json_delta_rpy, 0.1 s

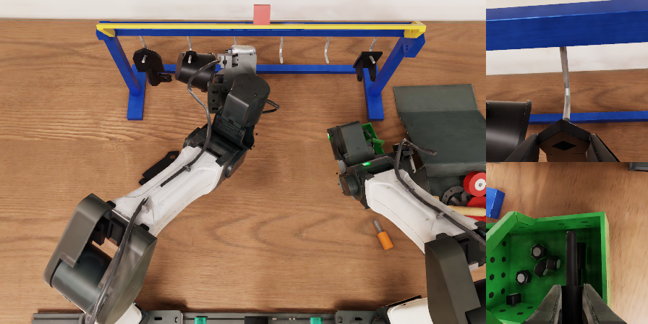R 329 -238 66, 41 -39 -82, -90 -28 -32, 15. L 474 46 212, 93 3 -37, 1 -100 -6, 31. Camera 42 35 898, 34 -1 -94, 0 -100 0

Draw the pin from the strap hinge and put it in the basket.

{"right": {"grip": 0.00}, "left": {"position": {"x": 1.2, "y": 0.4, "z": -1.0}, "grip": 0.00}}
